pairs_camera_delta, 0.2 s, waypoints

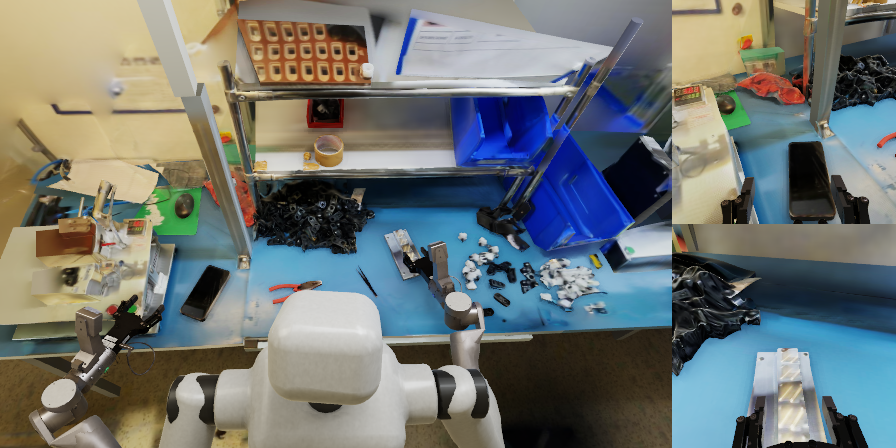R 248 93 1238, -29 -52 80, 95 -25 19, 53. L -476 203 990, 31 -60 74, 94 29 -17, 70. Camera 1133, 1 -56 -83

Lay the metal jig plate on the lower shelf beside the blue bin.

R: position x=-9 y=-13 z=+26 rotation rx=+0.0 ry=+0.0 rz=+0.1 grip=-1
